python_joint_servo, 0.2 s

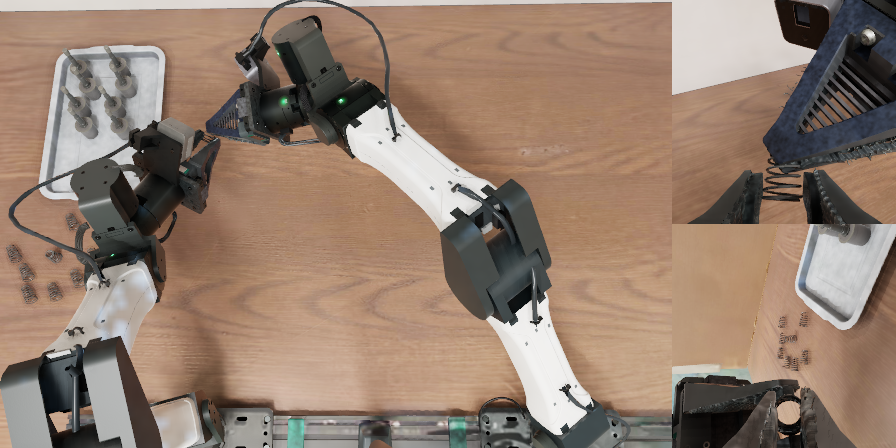R joints 38 139 120 -18 -49 47, 414 225 179, -4 92 -39, 26 -36 -89, 14. L joints 15 84 33 31 41 13, 393 243 172, 85 -45 -27, -46 -89 1, 18. Camera 28 39 888, 32 2 -95, 0 -100 -2
right.servo_j([0.661, 2.425, 2.103, -0.308, -0.863, 0.824])
right.gripper.move(0.014)
left.servo_j([0.257, 1.460, 0.569, 0.537, 0.716, 0.221])
left.gripper.move(0.018)

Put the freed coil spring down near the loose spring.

right.gripper.move(0.000)
left.gripper.move(0.010)
